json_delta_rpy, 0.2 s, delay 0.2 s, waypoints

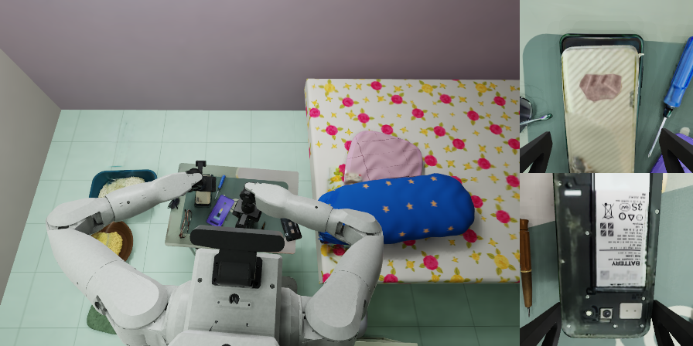R 387 22 45, -24 6 -97, 24 97 0, 70. L 516 234 60, 22 1 -98, 6 -100 0, 84. Camera 34 -45 1362, 40 2 -92, 7 -100 1

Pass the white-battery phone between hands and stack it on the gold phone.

{"right": {"position": {"x": 15.6, "y": 1.7, "z": 8.5}, "rotation": {"roll": 0.8, "pitch": 1.1, "yaw": -5.5}, "grip": 0.32}, "left": {"position": {"x": -28.0, "y": -14.3, "z": 15.1}, "rotation": {"roll": 0.3, "pitch": -6.3, "yaw": -10.3}, "grip": 0.94}}
